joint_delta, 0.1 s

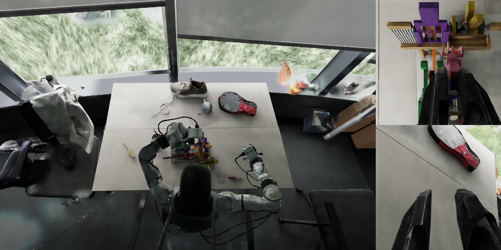R joints -33 -111 62 -11 68 -22 -2, 313 -290 158, 89 17 -42, 38 -79 48, 23. L joints -116 51 -82 8 -60 54 -60, 298 15 201, 1 -47 -88, -100 -8 3, 9. Camera -92 37 1154, 46 1 -89, 7 -100 2

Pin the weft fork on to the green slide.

R500500500500500500500499 L495479486544522497491491
